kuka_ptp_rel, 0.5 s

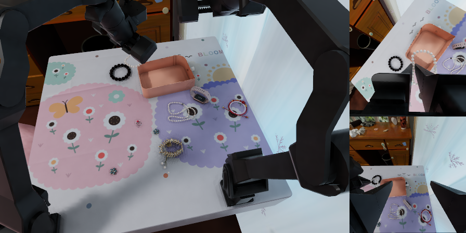R joints 0 71 73 -43 0 0, 358 -232 281, 75 0 -66, -1 -100 -1, 83. L joints -32 118 109 -57 1 20, 415 -29 154, 33 -22 -92, -77 -63 -12, 4. Camera -112 -52 563, 55 -11 -83, -19 -98 0

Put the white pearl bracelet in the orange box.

L: PTP_REL {A1 -1.33, A2 9.80, A3 7.12, A4 -0.85, A5 1.77, A6 5.99}
L: GRIP(0.0)
